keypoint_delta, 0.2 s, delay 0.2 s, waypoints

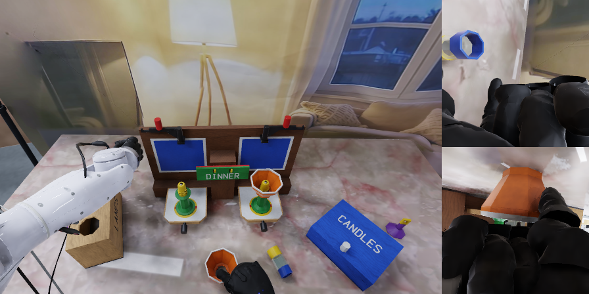R 4 678 195, -76 65 6, 26 38 -89, 0, tips -4 -144 172, -6 -157 174, -18 -134 104, -4 -136 98, 14 -135 95. L -339 617 556, -49 87 9, 19 0 98, 55, tips -8 117 200, -3 189 189, 1 131 108, 14 131 99, 30 132 94. Camera 723, 0 70 71, 100 0 0

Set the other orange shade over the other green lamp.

R500486498501500503501501503i500499501 L499500500500501496502501505t500500500i500500500
